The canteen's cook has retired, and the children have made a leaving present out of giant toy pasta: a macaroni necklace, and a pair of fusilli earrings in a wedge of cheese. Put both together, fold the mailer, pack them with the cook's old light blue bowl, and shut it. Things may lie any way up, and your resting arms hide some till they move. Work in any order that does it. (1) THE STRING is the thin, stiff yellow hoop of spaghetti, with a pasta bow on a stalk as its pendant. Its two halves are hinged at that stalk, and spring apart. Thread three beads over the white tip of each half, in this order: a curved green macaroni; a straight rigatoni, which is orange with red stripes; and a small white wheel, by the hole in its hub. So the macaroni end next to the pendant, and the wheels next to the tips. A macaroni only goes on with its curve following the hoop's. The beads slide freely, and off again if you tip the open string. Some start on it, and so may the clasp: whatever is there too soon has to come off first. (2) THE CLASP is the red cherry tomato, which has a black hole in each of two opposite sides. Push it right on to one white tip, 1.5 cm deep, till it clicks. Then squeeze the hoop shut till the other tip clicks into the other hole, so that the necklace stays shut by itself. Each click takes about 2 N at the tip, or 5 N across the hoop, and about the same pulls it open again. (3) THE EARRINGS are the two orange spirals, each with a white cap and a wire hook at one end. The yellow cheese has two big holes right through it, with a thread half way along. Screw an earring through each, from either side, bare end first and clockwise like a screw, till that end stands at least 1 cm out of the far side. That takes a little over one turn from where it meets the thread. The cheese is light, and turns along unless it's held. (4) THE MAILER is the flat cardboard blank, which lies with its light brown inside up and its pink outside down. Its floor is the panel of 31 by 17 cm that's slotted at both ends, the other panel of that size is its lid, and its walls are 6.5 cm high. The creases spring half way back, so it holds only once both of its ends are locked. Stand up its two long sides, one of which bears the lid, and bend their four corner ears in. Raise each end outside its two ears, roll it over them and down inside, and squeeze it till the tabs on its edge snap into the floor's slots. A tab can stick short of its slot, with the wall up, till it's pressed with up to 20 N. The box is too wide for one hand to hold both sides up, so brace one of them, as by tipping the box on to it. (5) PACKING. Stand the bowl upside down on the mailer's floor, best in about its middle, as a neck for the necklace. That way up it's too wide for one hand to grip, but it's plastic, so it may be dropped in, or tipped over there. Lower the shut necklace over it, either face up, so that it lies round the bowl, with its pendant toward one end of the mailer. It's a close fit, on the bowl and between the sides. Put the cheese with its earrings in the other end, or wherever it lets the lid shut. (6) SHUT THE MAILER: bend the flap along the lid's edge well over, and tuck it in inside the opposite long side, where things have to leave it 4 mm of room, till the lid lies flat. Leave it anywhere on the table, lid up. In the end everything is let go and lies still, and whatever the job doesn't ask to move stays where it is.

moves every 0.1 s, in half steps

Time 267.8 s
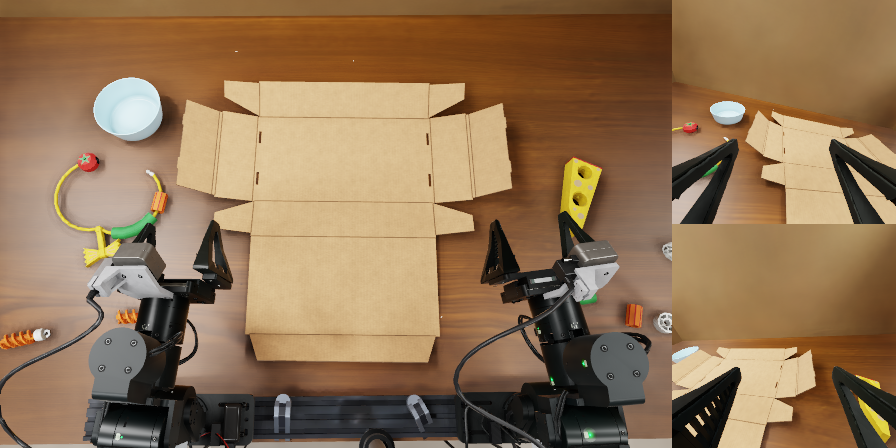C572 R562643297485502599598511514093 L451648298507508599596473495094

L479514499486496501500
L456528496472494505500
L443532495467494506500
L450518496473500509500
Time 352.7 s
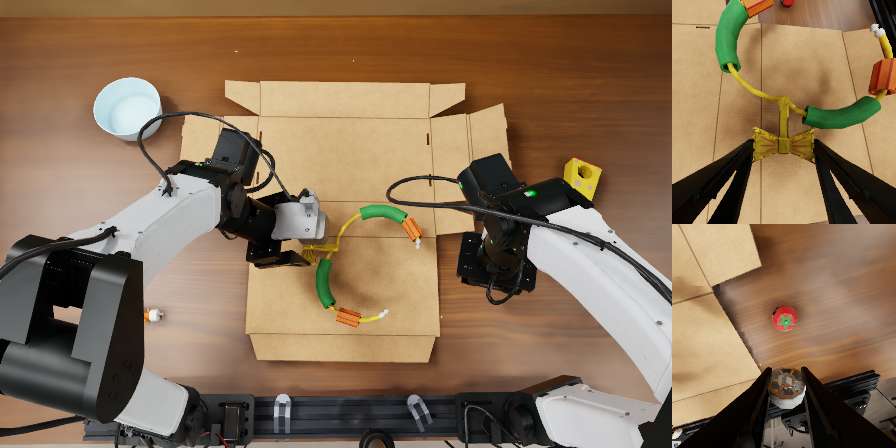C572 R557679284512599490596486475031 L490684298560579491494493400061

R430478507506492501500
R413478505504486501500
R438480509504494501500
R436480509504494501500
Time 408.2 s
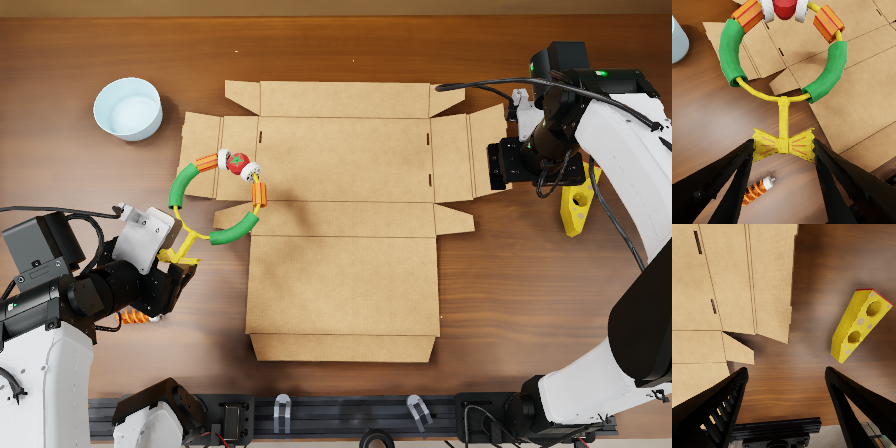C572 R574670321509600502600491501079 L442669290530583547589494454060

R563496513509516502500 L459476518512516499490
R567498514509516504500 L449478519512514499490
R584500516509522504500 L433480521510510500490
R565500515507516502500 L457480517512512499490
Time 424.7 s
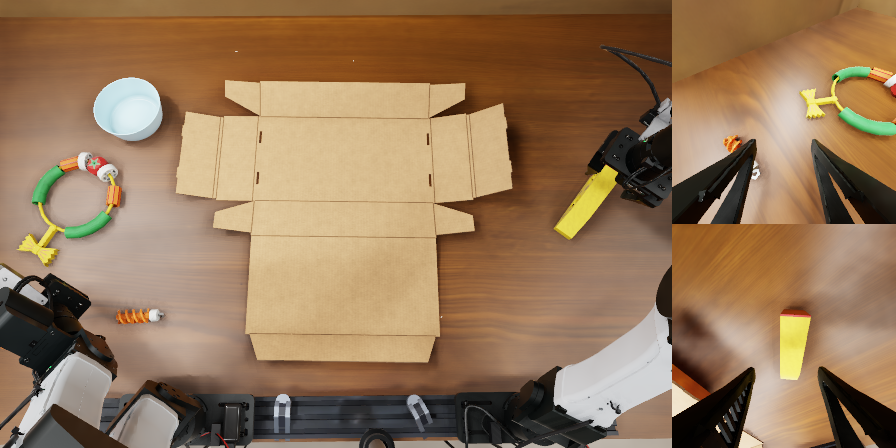C572 R611678324500600508579505440065 L383681280432560543557505582057

R516462515507504486500 L497500453514430507500
R514462515507504486500 L501502452512428505500
R509466512506502490500 L502502450512428505500
R504474509504502493500 L502504448512428507500
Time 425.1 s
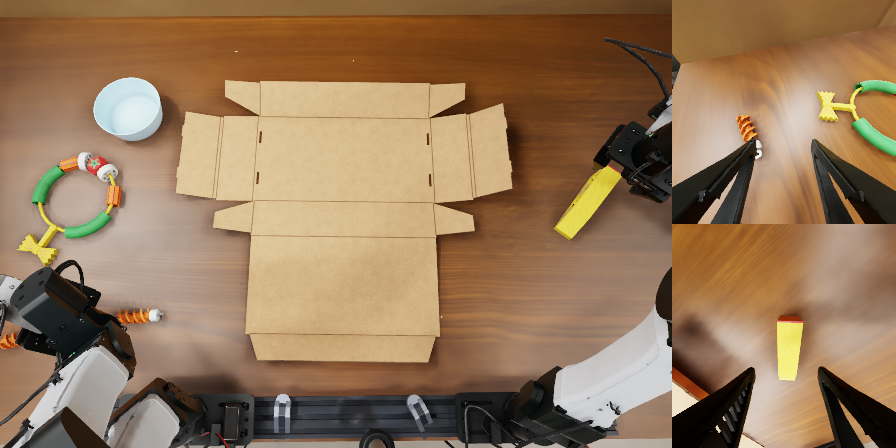C572 R613674326505599509578502438065 L385683275421557523528500596057

R501484506 L498500451513432509500
R499496502 L496494458513438511500
L493486471514446515500
L491480482514450517500
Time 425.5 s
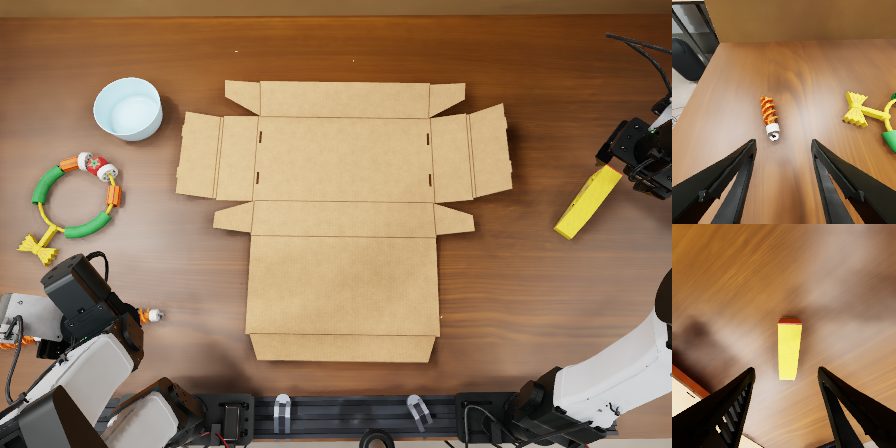C572 R614673326506599510578501438065 L387686269418557504504499600057

L492482483514454515500
L492482483514454517500
L491480490514462517500
L489478497513474518500
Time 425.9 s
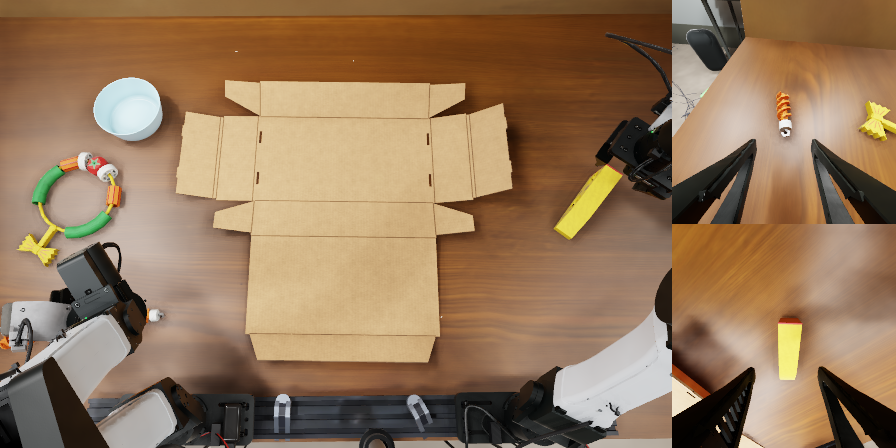C572 R614673326506599510578501438065 L388686266418556491486496599057

L488478503510482516500
L488482503505488511500
L491482504502492510500
L491484504500494510500
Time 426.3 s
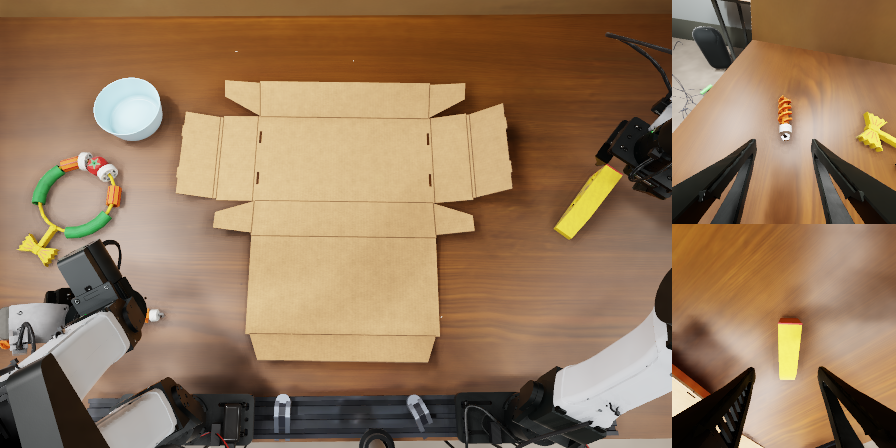C572 R614673326506599510578501438065 L387685266416553489481491598057

L493488504498496509500
L496492501
L497494503
L499496502
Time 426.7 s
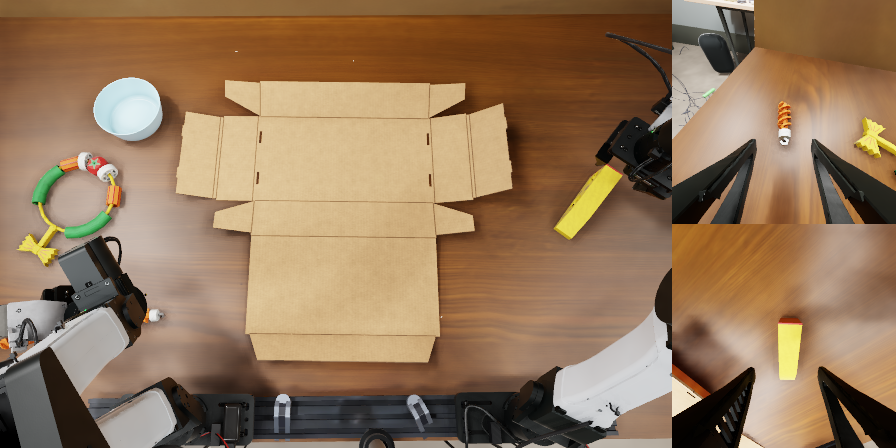C572 R614673326506599510578501438065 L387684266415551487480492598057

hold
hold
hold
R501530496495502503500 L488520503497500495500
R502558491491504506500 L478536503494498491500
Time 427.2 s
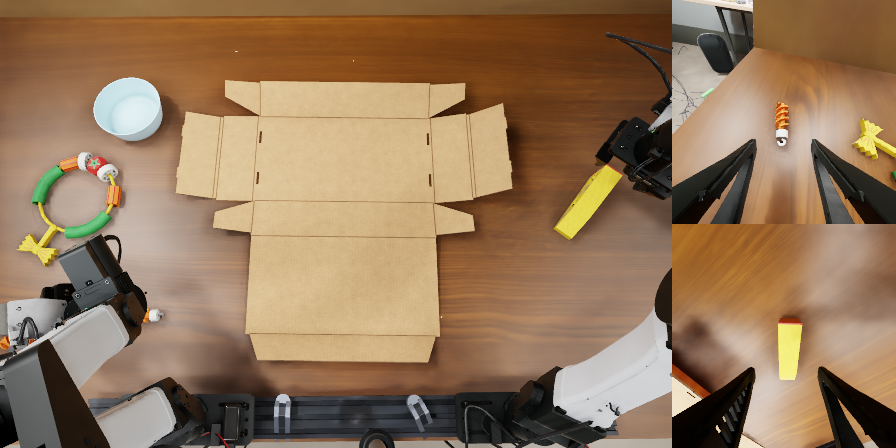C572 R614673326506599510578501438065 L386685267415550487480491597057

R501578485485506508500 L473546498489498488500
R498578482484506510500 L483536496489500490500
R496580476482504511500 L486532495489502490500
R497574478485504508500 L486528495494502491500
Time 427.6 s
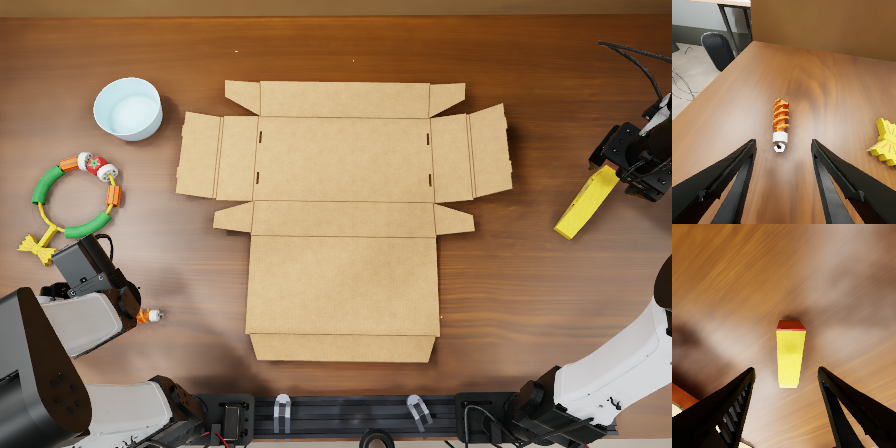C572 R614679327505600507578501437065 L382690267416552483478495597057

R497574478485504508500 L484528494494502491500
R496570474483504508500 L488526493494504491500
R496564476485504508500 L490524494494504491500
R497560478487504507500 L494522493494504493500
